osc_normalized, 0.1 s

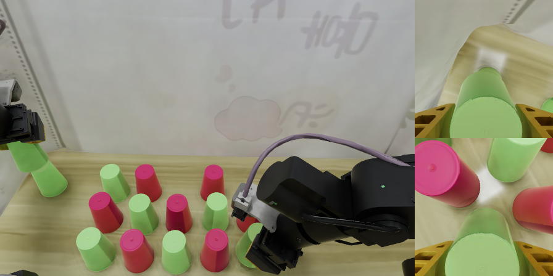R 111 -60 83, 23 38 -90, 84 -54 -1, 47. L 296 401 165, 37 11 -92, 28 -96 0, 47. Camera -84 56 544, 70 -6 -71, -6 -100 2

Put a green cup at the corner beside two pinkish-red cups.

[0.000, -0.001, -0.007, 0.000, 0.000, 0.000, 0.23, 0.000, 0.000, 0.000, 0.003, 0.003, 0.000, 0.22]
